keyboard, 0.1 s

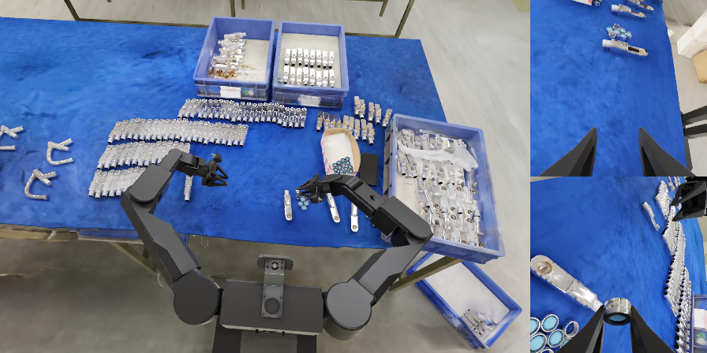R 157 1075 579, -85 52 10, -38 -73 57, 23. L -160 1067 624, 81 57 -12, 4 -25 -97, 38. Camera 1220, 1 86 52, 100 -1 0

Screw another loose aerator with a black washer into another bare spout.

R> a22 r5 s6 k3 e2 j5 x7 L> d17 r5 s9 k3 q3 l5 z5
